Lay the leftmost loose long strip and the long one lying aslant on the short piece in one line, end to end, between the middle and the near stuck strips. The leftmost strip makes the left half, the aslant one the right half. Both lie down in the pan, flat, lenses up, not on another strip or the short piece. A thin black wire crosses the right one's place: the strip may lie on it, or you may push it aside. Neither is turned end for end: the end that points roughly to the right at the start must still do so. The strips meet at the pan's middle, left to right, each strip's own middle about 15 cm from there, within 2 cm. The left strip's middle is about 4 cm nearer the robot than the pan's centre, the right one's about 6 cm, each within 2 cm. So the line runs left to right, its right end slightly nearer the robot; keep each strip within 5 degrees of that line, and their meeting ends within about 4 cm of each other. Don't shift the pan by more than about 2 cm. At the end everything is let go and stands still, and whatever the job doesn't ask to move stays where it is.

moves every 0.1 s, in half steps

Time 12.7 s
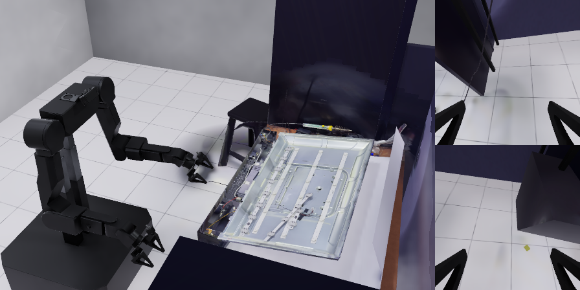C535 R440863578576554464467485407099e327840612 L490860710584552482470517406099e380839753

R498484501499496504460 L498486501505506502460
R494476502498490511460 L498474507510512505460
R495442498494484513460 L501444508517520505461
R497422499493480515480 L502428518523526505481
R504390501490472519500 L503400516527534503500
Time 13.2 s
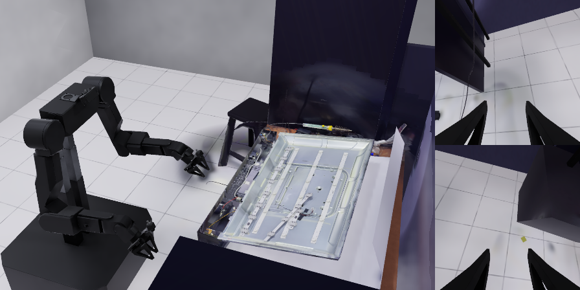C535 R437858579571564470477480405045e326838607 L487856709576561476455522413046e383837759

R506374504488468521500 L506380511531540504500
R508362499485466522500 L507368508533542503500
R510368505485466524500 L505372509534542505500
R515370507485466524500 L501378508534544505500
R513374508488466526500 L499382509534542505500
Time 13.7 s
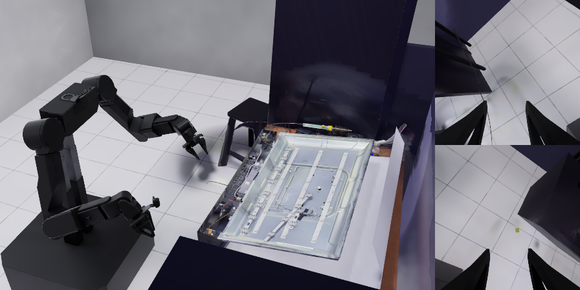C535 R437831581558580485512473404045e338827587 L483831708555577466422532446046e403823773

R519378506488466526500e556328336 L499386509536540506500
R520382503484468527500e549254311 L499388503534542507500e607362549
R512392485472468535500 L499390503535542509500e608302572
R521394499479466537500 L499398522543538508500
R539404503482470534500e586270467 L498402518543536508500
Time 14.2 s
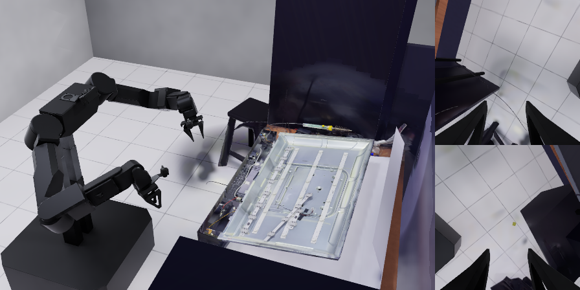C535 R443798589538592496552475419045e357772555 L477801704530591470405531498046e430781784

R547414494482474534500 L492408501539538509500e561274499
R552430492484480531500 L494420500539532507500
R562440501489484527500e585352553 L495424504534528507500
R554458502492486524500e575384556 L497444497527520505500
R552464490489492517500 L498458488521516505500
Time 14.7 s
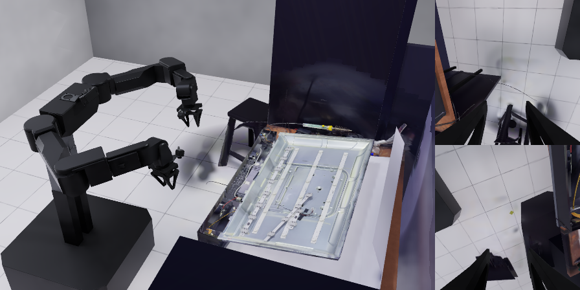C535 R454782593518598492574481435045e375735561 L472784702517598487407520531046e439741780

R536480489494496513500 L495474485515514505500
R527492493498498511500e535456539 L501480491511506500500
R515496488498502507500e516468522 L504490501506500500500e497464486
R511488483496506499500 L507494502e497476492
R503498490 L508494506
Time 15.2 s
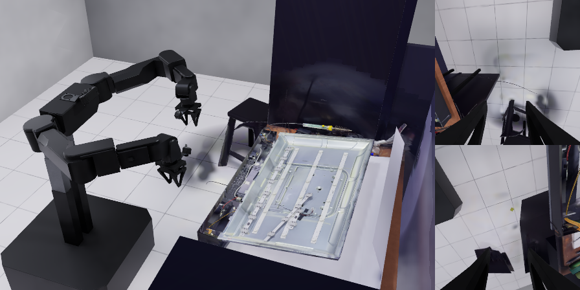C535 R459779594512599491577485439045e382727568 L470781700513599494410515540046e440730774

R500502494 L508496504
R499502492 L505496502
R499502492 L505496502
R500500494 L505494502
R501500496 L504496501
hold
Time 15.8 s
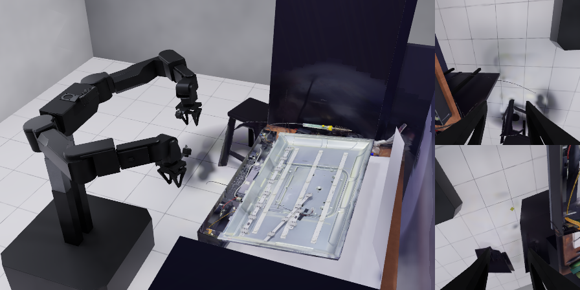C535 R459780593511599491577485438045e383727568 L471780700514599494409515540046e440730774

hold
B505500499
B510500499
B515500500
B519500500
B521500500
B521500500
B521500500
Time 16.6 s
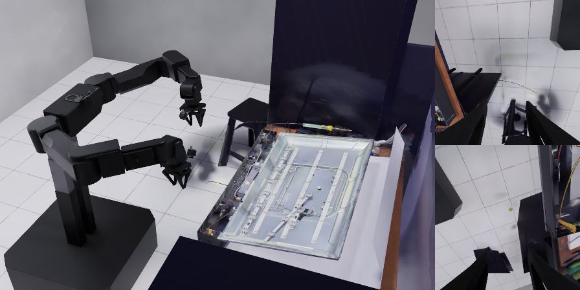C535 R464780591511599490577485438045e387727567 L476780698514599494409515540046e445730772

B521500500
B520500500
B520500500
B520500500
B521500500
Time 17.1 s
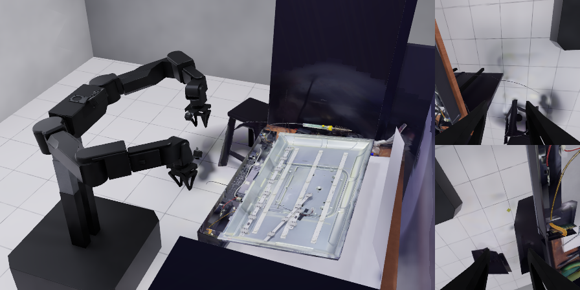C535 R470780589511599490577485438045e393727565 L482780696514599494409515540046e451730770

B521500500
B521500500
B521500500
B521500500
B521500500
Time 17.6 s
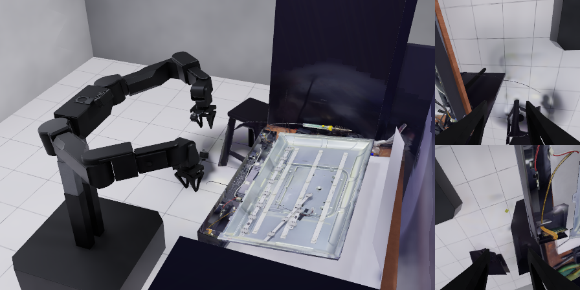C535 R476780587511599490577485438045e399727562 L488780694514599494409515540046e457730768

B521500500
B520500500
B520500500
B520500500
B520500500
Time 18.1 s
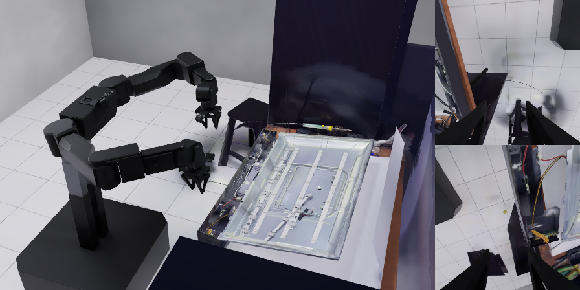C535 R482780585511599490577485438045e405727560 L494780692514599494409515540046e462730766

B521500500
B521500500
B521500500
B521500500
B521500500
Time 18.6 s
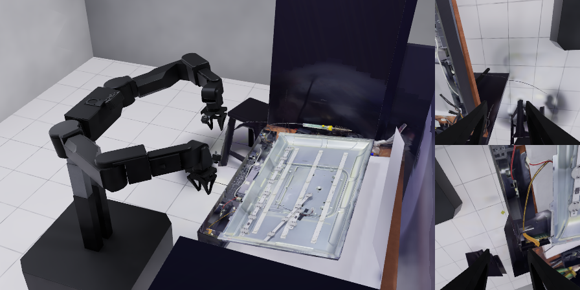C535 R488780583511599490577485438045e410727558 L499780690514599494409515540046e468730764

B521500500
B521500500
B520500500
B520500500
B520500500
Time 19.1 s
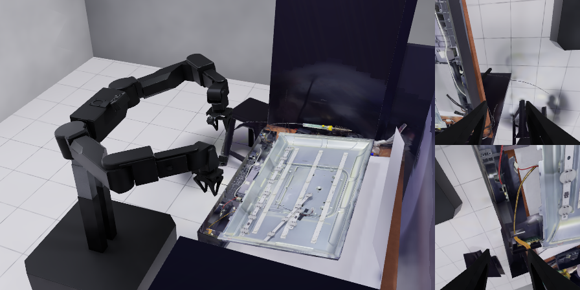C535 R493780581511599490577485438045e416727556 L505780688514599494409515540046e474730762

B520500500
B521500500
B521500500
B521500500
B521500500
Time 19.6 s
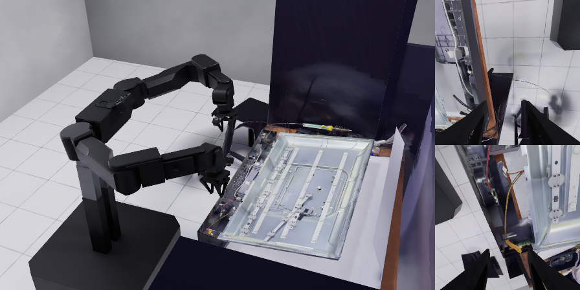C535 R499780579511599490577485438045e422727554 L511780686514599494409515540046e480730760

B521500500
B521500500
B521500500
B521500500
B520500500
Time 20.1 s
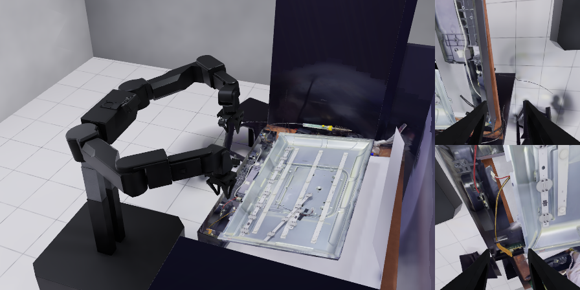C535 R505780577511599490577485438045e427727552 L516780684514599494409515540046e485730758

B520500500
B520500500
B520500500
B521500500
B521500500
